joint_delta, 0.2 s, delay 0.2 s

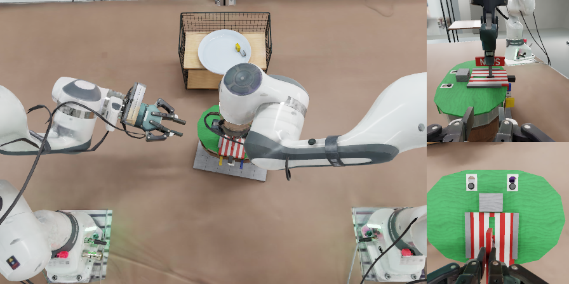R joints 23 8 42 -118 -11 125 83, 257 -12 237, 3 -2 -100, -19 -98 2, 6. L joints -51 -7 25 -153 -89 119 146, 292 151 224, -19 -91 -37, -98 21 -1, 31. Camera -41 28 1065, 32 2 -95, -1 -100 -3

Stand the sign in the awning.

R501500499491497513504494 L500500500500500500500499
